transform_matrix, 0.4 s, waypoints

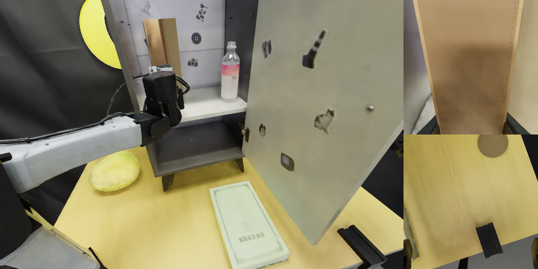R 269 -348 314, 47 2 -88, 3 -100 -1, 98. L 442 219 395, 92 38 0, 38 -92 0, 40. Camera -77 15 581, 82 13 -56, 13 -99 -5
right matrix: 0.884 0.034 0.466 0.269 0.028 -0.999 0.021 -0.348 0.467 -0.005 -0.885 0.314; gripper: 0.098
left matrix: 0.001 0.382 0.924 0.442 0.004 -0.924 0.382 0.219 1.000 0.003 -0.002 0.395; gripper: 0.040

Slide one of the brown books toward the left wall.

right matrix: 0.884 0.035 0.466 0.268 0.028 -0.999 0.021 -0.348 0.467 -0.006 -0.884 0.314
left matrix: 0.011 0.401 0.916 0.396 -0.011 -0.916 0.401 0.226 1.000 -0.014 -0.006 0.396; gripper: 0.000
